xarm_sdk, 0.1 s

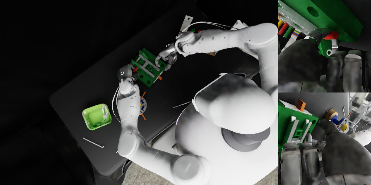R 442 -64 135, -40 43 -81, -91 -28 30, 35, tips -45 -74 197, -42 -118 197, -22 -78 94, -2 -80 88, 17 -86 79. L 546 64 60, 7 -49 -87, 99 13 1, 13, tips -48 85 188, -48 108 189, -27 82 91, -7 83 86, 12 89 76. Camera 222 258 1208, 16 -11 -98, -59 -81 -1
right.set_servo_cartesian([442.2, -64.3, 135.1, 159.9, 30.3, -83.4])
right.set_gripper_position(319)
right.move_thumb(-45.3, -74.1, 196.7)
right.move_index(-42.2, -118.4, 197.0)
right.move_middle(-22.4, -78.3, 94.1)
right.move_ring(-2.3, -79.9, 88.4)
right.move_little(16.7, -85.6, 78.7)
left.set_servo_cartesian([545.7, 64.3, 60.2, 179.7, 29.4, 97.3])
left.set_gripper_position(119)
left.move_thumb(-48.0, 85.2, 187.5)
left.move_index(-48.2, 108.4, 188.8)
left.move_middle(-27.3, 81.9, 91.0)
left.move_ring(-7.3, 83.3, 86.2)
left.move_little(12.1, 88.7, 76.0)

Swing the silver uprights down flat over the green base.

right.set_servo_cartesian([442.5, -64.1, 135.3, 160.0, 30.2, -83.4])
right.set_gripper_position(343)
right.move_thumb(-45.2, -74.3, 196.6)
right.move_index(-41.9, -117.8, 196.9)
left.set_servo_cartesian([544.8, 63.2, 60.3, 179.7, 29.8, 97.3])
left.set_gripper_position(250)
left.move_thumb(-50.7, 79.9, 189.7)
left.move_index(-49.6, 112.3, 190.1)
